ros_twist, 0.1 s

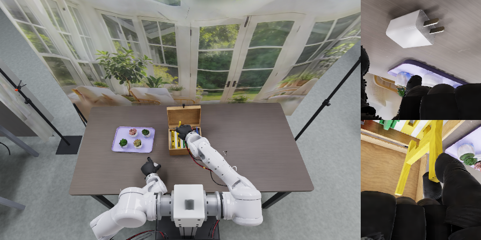R 493 44 225, 8 65 -76, -99 0 -10, 6, tips 19 -132 189, 17 -154 185, -2 -123 118, 10 -123 107, 24 -120 99. L 364 221 57, 61 -35 -71, 50 87 0, 57, tips -38 105 201, -32 175 200, -28 122 116, -12 121 111, 6 120 103. Camera -180 16 1365, 57 1 -82, -1 -100 -2

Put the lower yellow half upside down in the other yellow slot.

right_twist: {linear: {x: -0.012, y: 0.035, z: -0.091}, angular: {x: -0.24, y: -0.11, z: 0.01}}
right_gripper: {position: 0.000}
right_thumb: {thumb_x: 0.000, thumb_y: 0.000, thumb_z: 0.000}
right_index: {index_x: 0.000, index_y: 0.000, index_z: 0.000}
right_middle: {middle_x: 0.000, middle_y: 0.000, middle_z: 0.000}
right_ring: {ring_x: 0.000, ring_y: 0.000, ring_z: 0.000}
right_little: {little_x: 0.000, little_y: 0.000, little_z: 0.000}
left_twist: {linear: {x: -0.008, y: 0.002, z: -0.009}, angular: {x: -0.02, y: 0.03, z: 0.02}}
left_gripper: {position: 0.060}
left_thumb: {thumb_x: 0.000, thumb_y: 0.000, thumb_z: 0.000}
left_index: {index_x: 0.000, index_y: 0.000, index_z: 0.000}
left_middle: {middle_x: 0.000, middle_y: 0.000, middle_z: 0.000}
left_ring: {ring_x: 0.000, ring_y: 0.000, ring_z: 0.000}
left_little: {little_x: 0.000, little_y: 0.000, little_z: 0.000}
